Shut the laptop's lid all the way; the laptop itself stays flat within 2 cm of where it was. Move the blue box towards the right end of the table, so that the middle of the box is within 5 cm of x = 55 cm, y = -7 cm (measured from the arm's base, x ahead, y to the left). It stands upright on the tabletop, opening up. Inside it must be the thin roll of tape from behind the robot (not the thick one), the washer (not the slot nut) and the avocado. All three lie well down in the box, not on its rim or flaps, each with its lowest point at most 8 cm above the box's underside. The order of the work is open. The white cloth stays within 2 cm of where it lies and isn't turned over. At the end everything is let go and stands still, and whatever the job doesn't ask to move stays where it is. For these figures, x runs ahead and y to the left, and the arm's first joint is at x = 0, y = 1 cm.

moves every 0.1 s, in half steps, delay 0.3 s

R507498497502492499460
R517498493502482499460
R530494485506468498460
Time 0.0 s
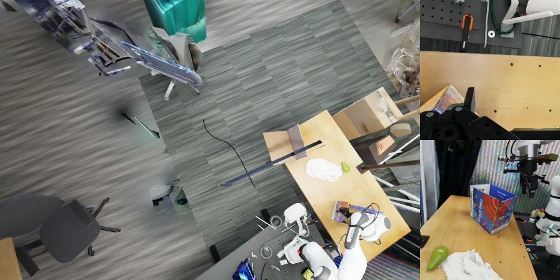C579 R727940193471596501449483584088e661849114

R544492481506458498469
R552490480507450497478
R556488483507448497488
R556486483506446498500
R556486483506444498500
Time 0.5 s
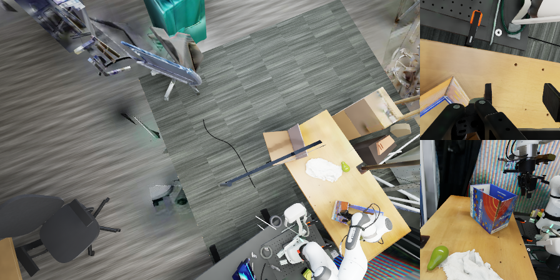C579 R729940191472596500439482577056e661849113

R554486483506444498500
R554484483506444498500
R554484483506444498500
R556484483506444498500
R556486483506444498500
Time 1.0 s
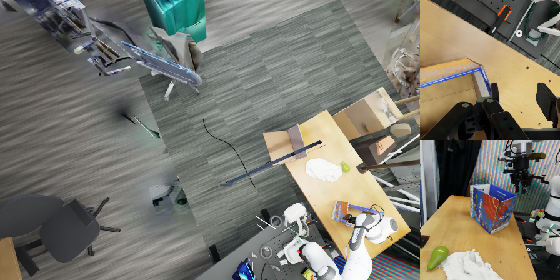C579 R740939186476597496415481550044e666848114

R556486483506446498500
R558488484507446497500
R558488484507444497500
R559490486507444497500
R559490486507444497500
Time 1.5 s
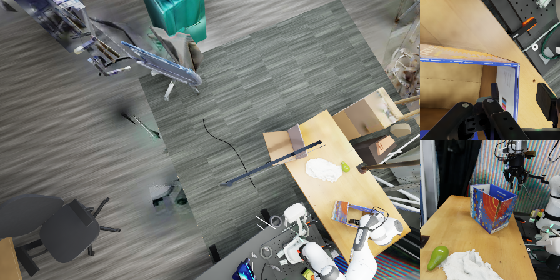C579 R748937182480598492403482518044e669847115

R559492486507444497500
R561494485507444495500
R561494485507444495500
R561496485507446495500
R558496484507446497500
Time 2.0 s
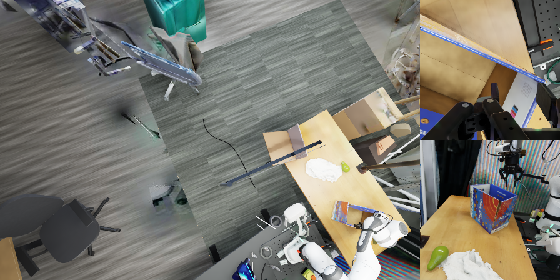C579 R757937178485598491403483483044e672847114

R558496484507444497500
R560498483507444497500
R561498485507444495500
R561500485507444495500
R561502485507444495500
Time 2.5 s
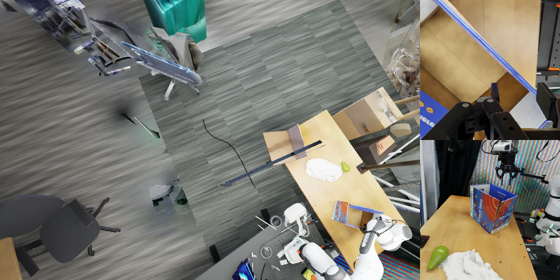C579 R767937174490599492414487451044e675846114

R561502485507446497500
R560502483507446497500
R560502483507446495500
R556502485507448495500
R546500491505460496500
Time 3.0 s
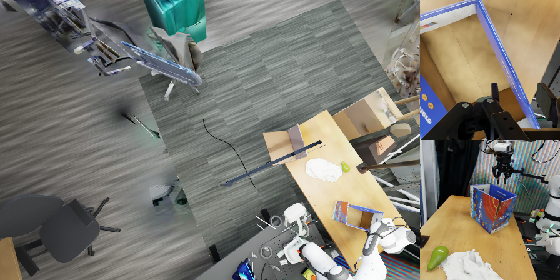C579 R776938170495600494435492424044e677846113

R541498493505466496500
R537498495503470497500
R535498496503472497500
R533498495503474497500
R531498496501478497500
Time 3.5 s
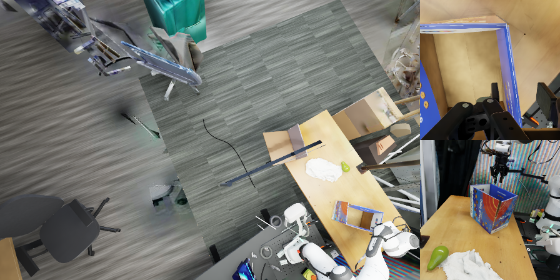C579 R783940167498600498457497410044e680846113

R531496496501478497500
R531496496501478497500
R527496497501482497500
R522496499502488499500
R518496501502494499500
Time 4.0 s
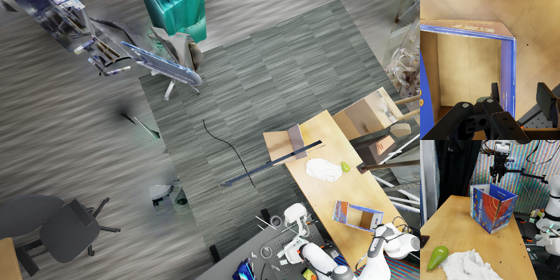C579 R786940165499600499470499405044e681846113

R517494504
R515494504
R513494505
R511496504
R508498503
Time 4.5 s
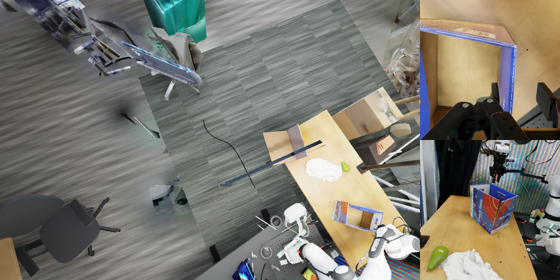C579 R788940164499600500475500403044e682846114

R503500503
hold
hold
hold
hold
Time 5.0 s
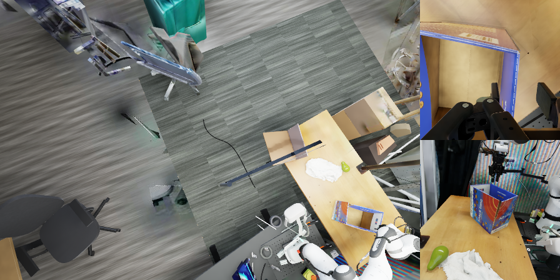C579 R790940165500600500476500403044e683846114

R486500504
R476500506500502500500
R458502509500504500500
R440504513500508500500
R428512514500510500500
R420516512500512500500
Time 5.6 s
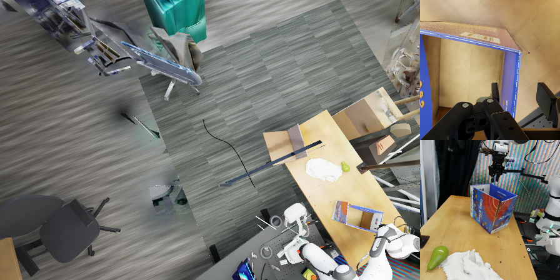C579 R789940165500600500476500403044e683846114

R425532508499510498500
R434540504501508497500
R446544501500506496500
R456542499498506496500
R462534499498506496500
